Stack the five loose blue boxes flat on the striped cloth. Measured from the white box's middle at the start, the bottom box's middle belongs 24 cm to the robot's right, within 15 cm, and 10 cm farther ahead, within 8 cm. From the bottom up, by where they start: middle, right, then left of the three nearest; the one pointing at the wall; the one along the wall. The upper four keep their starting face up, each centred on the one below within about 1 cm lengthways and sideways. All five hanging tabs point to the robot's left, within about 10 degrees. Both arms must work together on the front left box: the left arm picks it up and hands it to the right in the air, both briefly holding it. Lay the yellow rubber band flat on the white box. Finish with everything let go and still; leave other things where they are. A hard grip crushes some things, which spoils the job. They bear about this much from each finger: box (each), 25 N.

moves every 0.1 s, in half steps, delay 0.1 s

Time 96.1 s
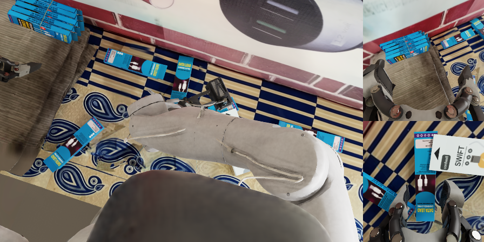C581 R514748291545587519540500408059e543645252 L420698325550560563577504436121e397687210

R499518499e502522494
R498510496499502501494
R500504500500502500494
R500500500501500501487
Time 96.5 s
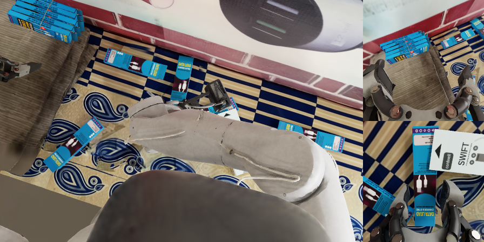C581 R513751291546587519540499408054e543647251 L420698325550560563577504436121e397687210

R500500500501500501487
R500500500500500500487
R500498503500500500487
R500500500500500500487
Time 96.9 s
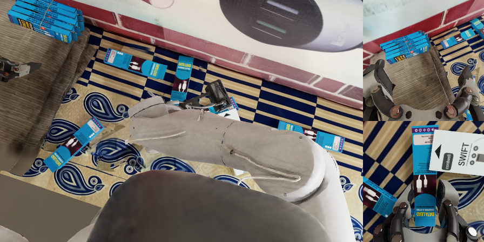C581 R514751291546587519539500408042e543647251 L420698325550560563577504436121e397687210

R499500499500500500487
R499500499500500500494
R499500499500500500494
R496498504500486500494
